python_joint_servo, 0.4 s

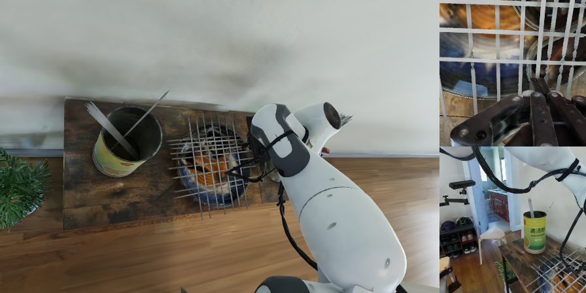R joints -9 45 -24 -91 25 132 42, 617 -326 69, 3 3 -100, 100 9 3, 3. Camera 447 197 769, 20 -51 -84, -12 -86 49
arm.servo_j([-0.152, 0.779, -0.411, -1.591, 0.439, 2.308, 0.730])
arm.gripper.move(0.003)

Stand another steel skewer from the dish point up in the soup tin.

arm.servo_j([-0.132, 0.666, -0.433, -1.662, 0.413, 2.269, 0.709])
arm.gripper.move(0.000)
